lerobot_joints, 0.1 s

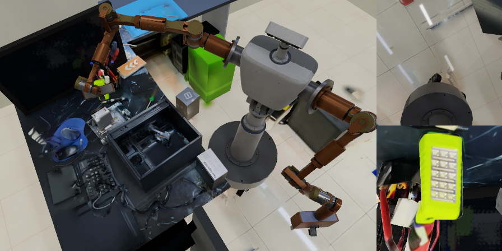R joints -14 18 6 -81 74 103 -38, 508 -771 132, -32 -52 -79, 85 -52 0, 79. L joints 41 102 -106 -116 19 146 -33, 481 464 89, 13 1 -99, 65 -76 7, 84. Base. Camera 938 174 1285, -41 -31 -86, -60 80 0
{"right_j1.pos": -14.3, "right_j2.pos": 17.9, "right_j3.pos": 6.3, "right_j4.pos": -80.8, "right_j5.pos": 73.8, "right_j6.pos": 102.6, "right_j7.pos": -37.8, "right_grip.pos": 94, "left_j1.pos": 41.5, "left_j2.pos": 102.5, "left_j3.pos": -106.2, "left_j4.pos": -116.4, "left_j5.pos": 19.3, "left_j6.pos": 145.9, "left_j7.pos": -32.7, "left_grip.pos": 100, "forward.pos": 0.0, "left.pos": 0.0, "turn_left.pos": 0.0}

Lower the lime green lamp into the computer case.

{"right_j1.pos": -15.2, "right_j2.pos": 17.6, "right_j3.pos": 6.0, "right_j4.pos": -80.6, "right_j5.pos": 73.8, "right_j6.pos": 101.2, "right_j7.pos": -37.8, "right_grip.pos": 94, "left_j1.pos": 41.5, "left_j2.pos": 102.5, "left_j3.pos": -106.2, "left_j4.pos": -116.4, "left_j5.pos": 19.3, "left_j6.pos": 145.9, "left_j7.pos": -32.7, "left_grip.pos": 100, "forward.pos": 0.0, "left.pos": 0.0, "turn_left.pos": 0.0}
